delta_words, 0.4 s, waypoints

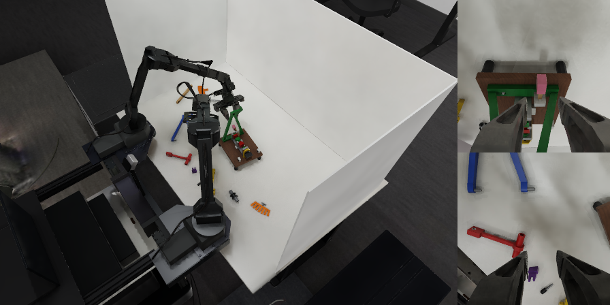R -132 1089 897, -15 99 2, 99 15 0, 29. L 16 1119 1003, 18 92 -35, 89 0 45, 32. Camera 1231, 0 81 58, 100 0 0

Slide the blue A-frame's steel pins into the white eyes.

R left 86 down 59 away 98 tipaway 9 cw 13 tipright 9 close 1 L left 53 up 40 near 17 tipaway 11 cw 24 tipright 13 open 23
